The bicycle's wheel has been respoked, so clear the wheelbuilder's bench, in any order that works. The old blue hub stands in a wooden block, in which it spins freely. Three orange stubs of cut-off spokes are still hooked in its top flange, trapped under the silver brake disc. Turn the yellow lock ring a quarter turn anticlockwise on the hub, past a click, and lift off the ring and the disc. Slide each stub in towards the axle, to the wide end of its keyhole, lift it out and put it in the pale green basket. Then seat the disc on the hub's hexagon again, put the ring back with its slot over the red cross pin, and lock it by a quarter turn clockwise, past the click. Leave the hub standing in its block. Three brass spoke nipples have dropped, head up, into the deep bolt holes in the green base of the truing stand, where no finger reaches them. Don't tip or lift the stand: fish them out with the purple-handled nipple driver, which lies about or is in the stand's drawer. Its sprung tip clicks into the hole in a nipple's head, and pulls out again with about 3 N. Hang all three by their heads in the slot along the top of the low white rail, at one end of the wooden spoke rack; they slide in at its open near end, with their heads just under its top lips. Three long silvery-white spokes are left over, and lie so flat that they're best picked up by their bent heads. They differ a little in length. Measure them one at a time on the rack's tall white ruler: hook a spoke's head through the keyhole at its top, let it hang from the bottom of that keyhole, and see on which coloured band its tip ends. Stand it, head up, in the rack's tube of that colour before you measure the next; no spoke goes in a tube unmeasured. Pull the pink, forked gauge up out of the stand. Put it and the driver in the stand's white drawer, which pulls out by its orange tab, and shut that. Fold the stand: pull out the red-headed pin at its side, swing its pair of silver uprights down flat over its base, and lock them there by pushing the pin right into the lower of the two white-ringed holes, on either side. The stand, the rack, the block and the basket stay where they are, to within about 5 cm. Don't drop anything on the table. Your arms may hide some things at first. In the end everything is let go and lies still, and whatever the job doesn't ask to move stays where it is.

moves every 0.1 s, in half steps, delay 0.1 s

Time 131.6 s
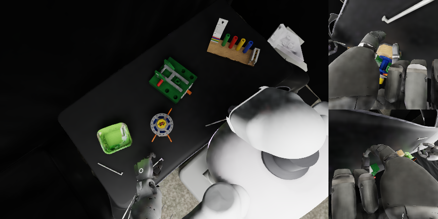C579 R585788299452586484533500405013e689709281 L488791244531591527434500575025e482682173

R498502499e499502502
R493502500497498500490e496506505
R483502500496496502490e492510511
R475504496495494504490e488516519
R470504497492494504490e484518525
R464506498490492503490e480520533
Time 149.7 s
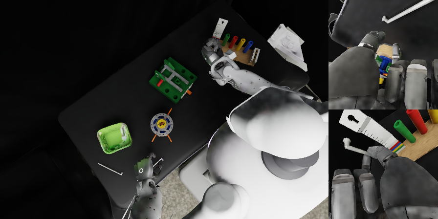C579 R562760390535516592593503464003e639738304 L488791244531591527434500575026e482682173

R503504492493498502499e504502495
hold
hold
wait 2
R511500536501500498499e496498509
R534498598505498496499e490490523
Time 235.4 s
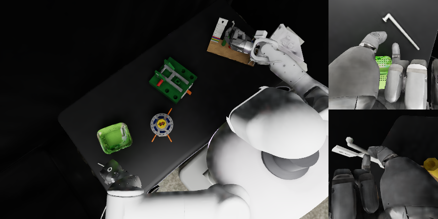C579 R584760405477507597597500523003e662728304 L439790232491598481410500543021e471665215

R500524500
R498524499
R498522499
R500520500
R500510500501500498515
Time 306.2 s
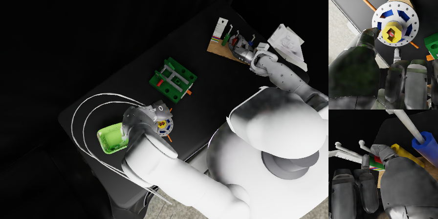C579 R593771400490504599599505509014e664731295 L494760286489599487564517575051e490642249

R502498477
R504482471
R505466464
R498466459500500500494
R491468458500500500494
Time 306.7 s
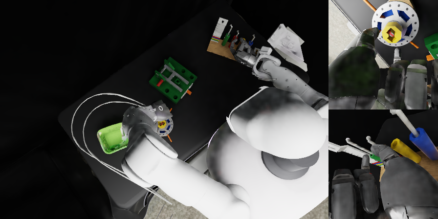C579 R593764392490504599599506509012e669729290 L494760286489599487564517575051e490642249

R486472465500500500489
R484478468500500500492
R492490484
hold
hold
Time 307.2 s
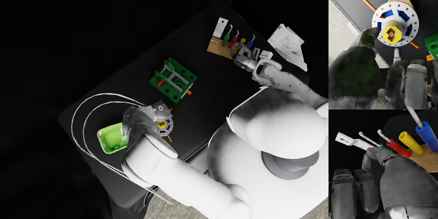C579 R591760386490504599599506509000e672728286 L494760286489599487564517575051e490642249

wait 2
R492500497501498498500e499500502
R477506488502492494500e495504504
R454512475506486489500e490508507
R430516463510478487500e482510511
R415518454513472482500e478514516
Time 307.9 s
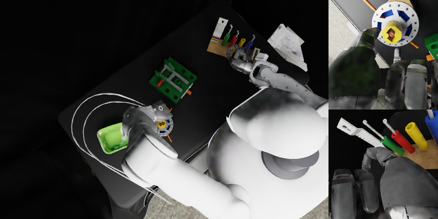C579 R583762381482501598598499518000e670729288 L494760286489599487564517575051e490642249

R400520440517466480500e473514520
R391522428521462478500e469516522
R386522419525460476500e465516524
R387520410528456476500e464514525
R392520401531454476500e464512525
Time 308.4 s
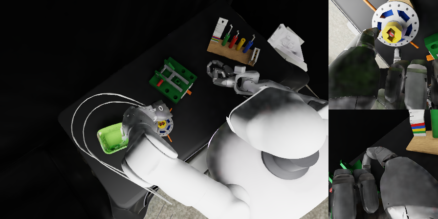C579 R555768362448490585584472547000e662733293 L494760286489599487564517575051e490642249

R398520396534454475500e462510527
R410518397535456476500e462508527
R423518402537458480500e465506526
R436518409536460482500e466504525
R448518416534464485500e469502522
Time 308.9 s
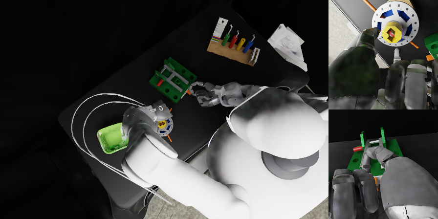C579 R529775331413482546546434560000e652735300 L494760286489599487564517575052e490642249

R460516430531468488500e474502518
R472512444526474489500e479500514
R481510458519482492500e486500512
R490506477511490496500e490500507
R495502494e496500502
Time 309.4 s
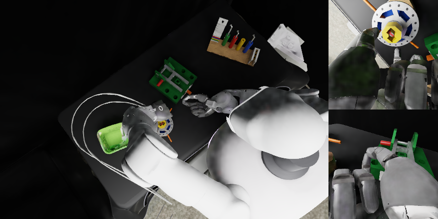C579 R522778318404482523528419552000e647735304 L494760286489599487564517575052e490642249

hold
hold
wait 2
R498500496503498500500e499500502
R491502488511494498500e494500505
R484506478521488496500e483498512
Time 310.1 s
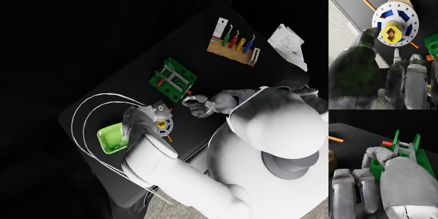C579 R521779317404482521526418551000e646735305 L494760286489599487564517575052e490642249

R477506470530482493500e477496520
R472506467540476493500e469494524
R470508463549472492500e464492528
R469508462556470492500e460488530
R470506463561466496500e458486533
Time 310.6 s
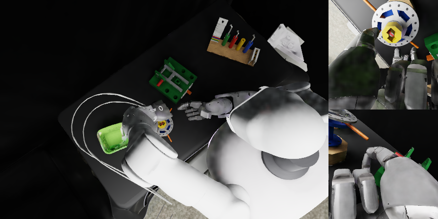C579 R514782306401488490510402515000e637733312 L494760286489599487564517575052e490642249

R474506465567464498500e455480536
R476506472570464500500e455478536
R478504479570464503500e455474536
R484504481572464504500e456472535
R490502487570464507500e460470533
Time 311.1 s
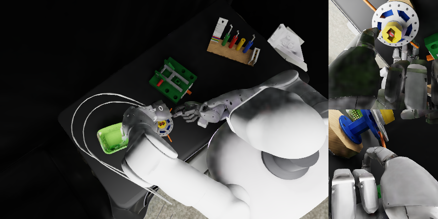C579 R509784299410506456514410460000e627728320 L494760286489599487564517575052e490642249

R492502491564466508500e464470528
R494502495557468508500e466472525
R498502496548470509500e472474521
R501502498540476507500e478478516
R502502501529482504500e484482511
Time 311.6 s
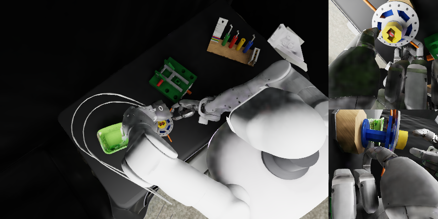C579 R508785297426529440538444426000e618721327 L494760286489599487564517575052e490642249

R500500500518490503500e491490506
R500498500506498502500e496496502
hold
hold
hold
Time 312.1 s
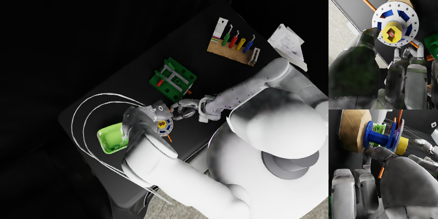C579 R508785297429534439543453423000e615719328 L494760286489599487564517575052e490642249

hold
R481506486e481508488
R445514456e448524466
R438512446e444526461
R468504469e473512480
R495500494
hold
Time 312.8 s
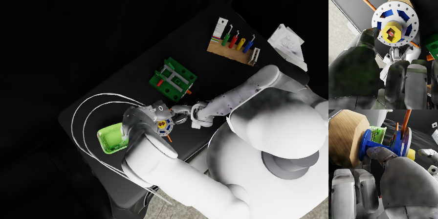C579 R499787290429534439543453423000e607722322 L494760286489599487564517575052e490642249

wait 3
R500502500
hold
R500502497
R500504497
R500504500
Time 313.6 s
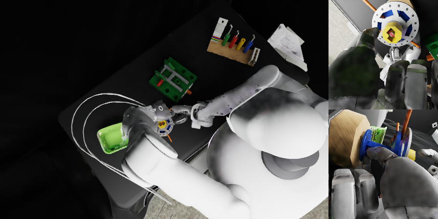C579 R499788290428534439543453423000e607722322 L494760286489599487564517575052e490642249

R500504500
R500504500
R500500500
hold
hold
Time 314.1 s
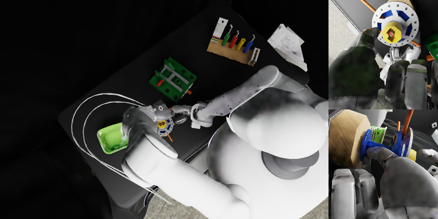C579 R499788290428534439543453423000e607723322 L494760286489599487564517575052e490642249

hold
hold
hold
R500502500
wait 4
L502518501500498500500e496512505
L505550504500492500500e488538513
L506556502500490500500e486542512
L504528501e492520504
L500504500
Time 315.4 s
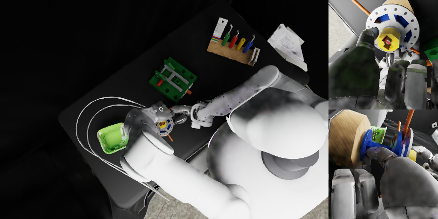C579 R499788290429534439543453423000e607723322 L494768287490599487561517578052e488648251

L500500500
hold
hold
L498500499499502502460
L500500500499502502460
L500500500500500500463
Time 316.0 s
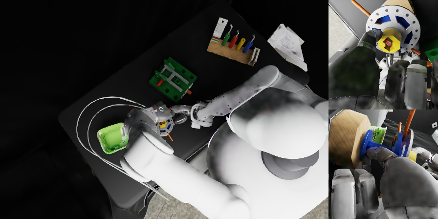C579 R499788290428534439543453423000e607723322 L494768287489599487561517577039e488648251

L500500500500500500463
L500500500500500500463
L500500500500492500490
L501500498500486500490
L500500500500476500490
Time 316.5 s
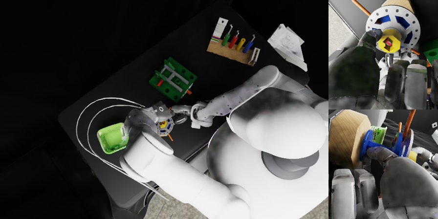C579 R499788290428534439543453423000e607723322 L494768287490599486558517580039e488648250

L500500500500468500490
L500500497500464500490
L500500497500464500490
L498500499500466500490
L498500499500464500490
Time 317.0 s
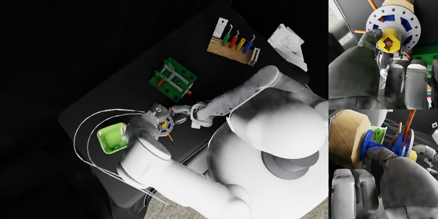C579 R499788290428534439543453423000e607723322 L495768287494599484531517594039e486646247

L498500499500464500490
L498500499500464500490
L500500497500464500490
L500500497500464500490
L500500500500464500490
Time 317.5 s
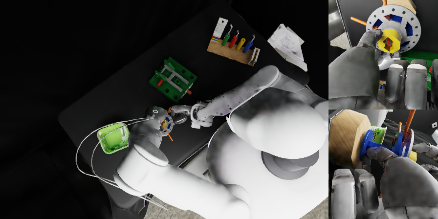C579 R499788290428534439543453423000e607723322 L495768286501599483493517598039e484645243

L500500500500464500490
L500500497500466500490
L500500497498466499490
L501500498498464499490
L501500498500464500490
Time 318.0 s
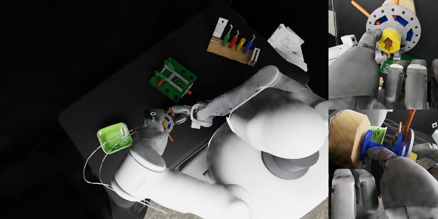C579 R499788290428534439543453423000e607723322 L495768286507599484461517590039e483645240

L501500498500464500490
L501500498500464500490
L501500498500466500490
L501500498500466500490
L501500498500464500490e510496520
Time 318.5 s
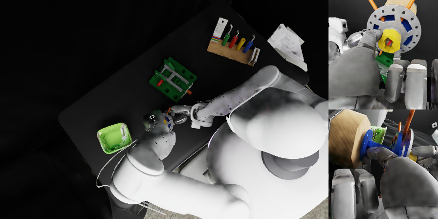C579 R499788290428534439543453423000e607723322 L495768286511599487435517574039e482646239

L500500500500464500490e517494530
L500500500500466500490
L503502500500466500490
L503502500500470500490e515496526
L501500498498472499490e522490531
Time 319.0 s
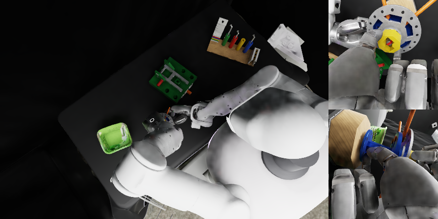C579 R499788290428534439543453423000e607723322 L495768286515599493413517546039e484646243

L501500498497486500490
hold
hold
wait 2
L500500500500504500490
L500500500500508500490
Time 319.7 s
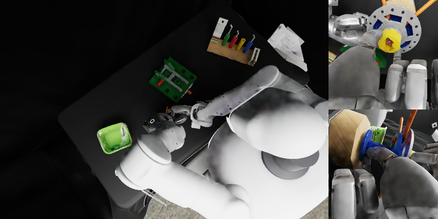C579 R499788290428534439543453423000e607723322 L495768286515599493410517541039e487645247

L501496498500510500490
L500490500500512500490e529476522
L499480502500508500490e536466522
L500472503
L500460503
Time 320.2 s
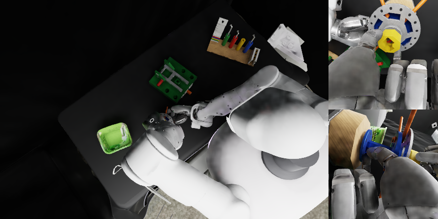C579 R499788290429534439543453423000e607723322 L495766286515599491413517547039e491640249

L499450502
L498470503e524468498
L498492503e519488512
hold
hold
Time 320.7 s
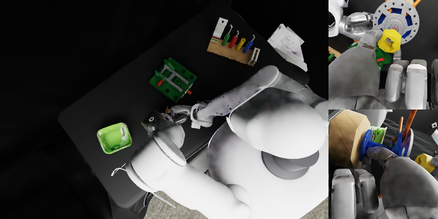C579 R499788290429534439543453423000e607723322 L495759286515599491414517547039e494634247

hold
L502500511503504500490e497504500
L506506532505512496490e490514503
L514514555510524493490e484526508
L519518574516534492490e477540510
L521520586517542490490e473552510
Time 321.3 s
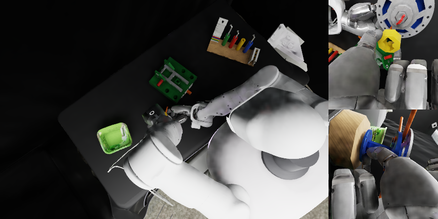C579 R499788290429534439543453423000e607723322 L497760295517598496422516560039e492638248

L518524589519548492490e468562509
L514528585519550494490e468570509
L505534574517548498490e469576504
L490540557513546502490e470582500
L474546538508544506490e475582494
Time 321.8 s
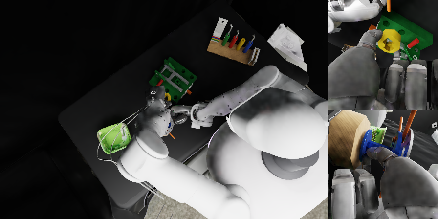C579 R499788290429534439543453423000e607723322 L500767319521598504458506591039e484656250

L457556518504540508490e477582490
L442562497497534510490e482580487
L432566477493528512490e486572482
L428566463490522513490e490566480
L432560454488516513490e493556480
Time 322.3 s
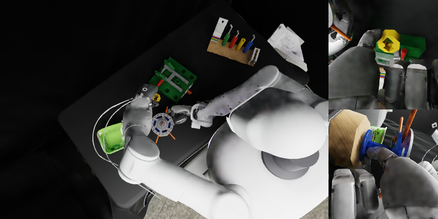C579 R499788290429534439543453423000e607723322 L483784319510599497492504600039e479677246

L440552453486510512490e496544482
L453538460488508509490e497532488
L475522474492504504490e499518492
L490508490e500506497
hold
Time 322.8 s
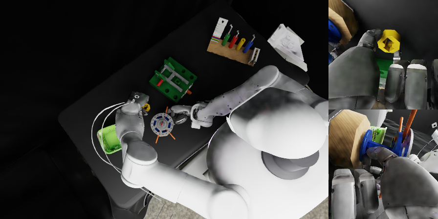C579 R499788290429534439543453423000e607723322 L472792311503599488498513599039e478686243

hold
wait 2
L500504500
L500508500
L501514498
L501518498
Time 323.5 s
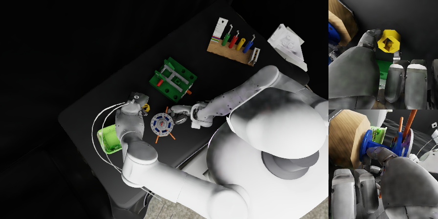C579 R499788290429534439543453423000e607723322 L472794310503599487498513599039e479687243

L502522501
L502524501
L503516500
L503508500
L500504500502500501517
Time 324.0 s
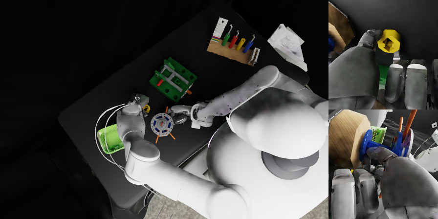C579 R499788290429534439543453423000e607723322 L472799310503599487498513599039e480691245

L500502500500500500517
L498500499500500500514
hold
hold
hold
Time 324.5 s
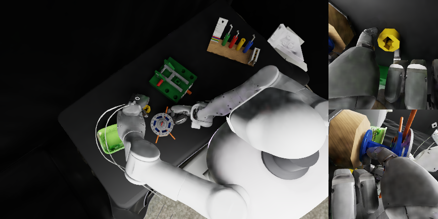C579 R499788290429534439543453423000e607723322 L472799310503599488498512599050e479689244

hold
L500482500
L500466500
L500440497
L506418492
L511406486
L517404478
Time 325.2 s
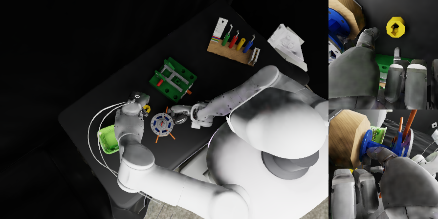C579 R499788290429534439543453423000e607723322 L474784309503599488498512599050e476678239

L518404473
L518404473
L519402474
L521404476
L517416478
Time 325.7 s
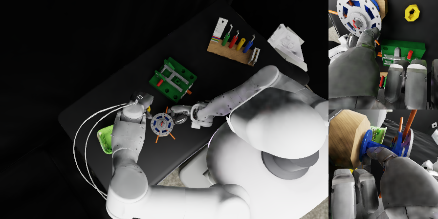C579 R499788290429534439543453423000e607723322 L481756301503599488498513599050e473660223

L514426481
L507460490
L501490498
hold
hold
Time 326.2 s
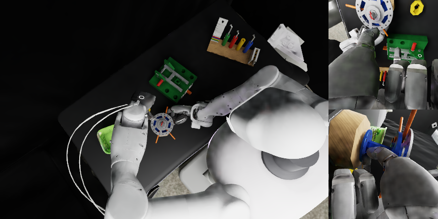C579 R499788290429534439543453423000e607723322 L483746298503599488498512599050e473656213

hold
L504510495500498500500e498506496
L514534481502490501500e494524481
L529558464505482504500e489540464
L539566454508478503500e490550453
L539556454509476502500e496550449
L536538462506478502500e498540456
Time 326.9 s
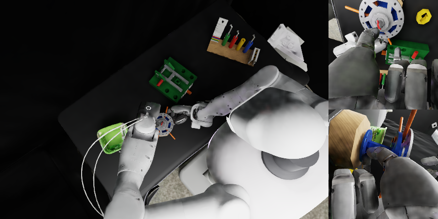C579 R499788290429534439543453423000e607723322 L490758291502600493484508598050e472662207

L524520475504486501500e502524471
L508508489e501508488
hold
hold
hold
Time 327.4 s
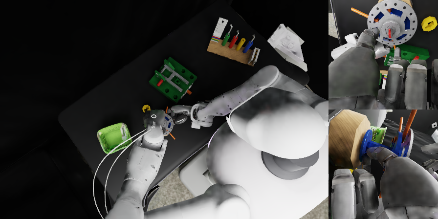C579 R499788290429534439543453423000e607723322 L494762286502600495475505597050e472667203

hold
L499516502e498502513
L500546503502498501500e495506536
L503552500e494508541
L504526498e497504520
L503504500
hold
